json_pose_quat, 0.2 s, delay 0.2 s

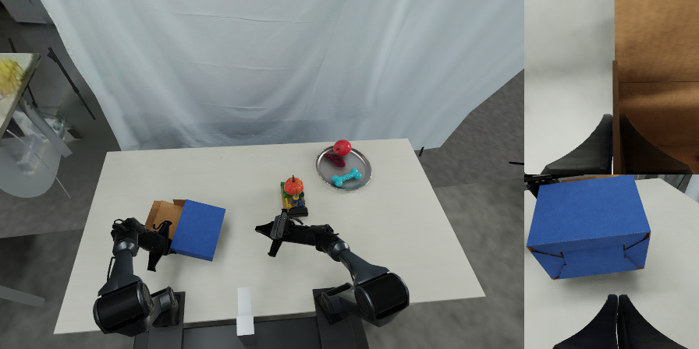R 214 -37 179, 30 84 -44, 94 -33 2, 0. L 173 270 98, 5 -34 -94, 97 -21 13, 3. Camera -149 -11 1054, 56 -4 -83, -3 -100 3
{"right": {"position": [0.214, -0.037, 0.179], "rotation": [0.300, -0.690, -0.494, -0.435], "gripper": 0.000}, "left": {"position": [0.173, 0.270, 0.098], "rotation": [0.150, 0.773, 0.610, -0.087], "gripper": 0.003}}

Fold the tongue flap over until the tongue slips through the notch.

{"right": {"position": [0.213, -0.041, 0.183], "rotation": [0.296, -0.700, -0.479, -0.440]}, "left": {"position": [0.204, 0.308, 0.144], "rotation": [0.042, 0.858, 0.505, 0.087], "gripper": 0.000}}
